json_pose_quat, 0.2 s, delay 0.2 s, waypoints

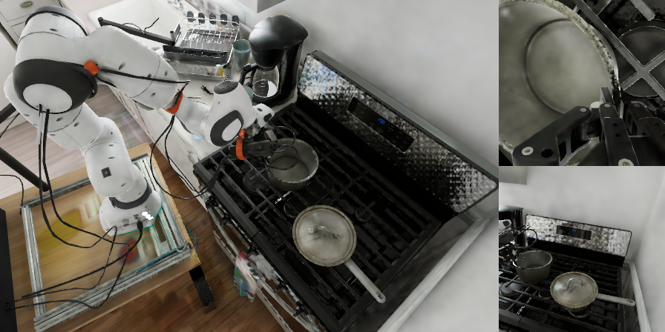R 461 -119 122, 29 -23 -93, -76 54 -37, 9. Camera 132 -601 976, 26 48 -84, 88 -47 0
{"arm": {"position": [0.461, -0.119, 0.122], "rotation": [0.079, -0.450, 0.873, -0.170], "gripper": 0.009}}

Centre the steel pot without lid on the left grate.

{"arm": {"position": [0.462, -0.118, 0.141], "rotation": [0.085, -0.450, 0.873, -0.168], "gripper": 0.000}}
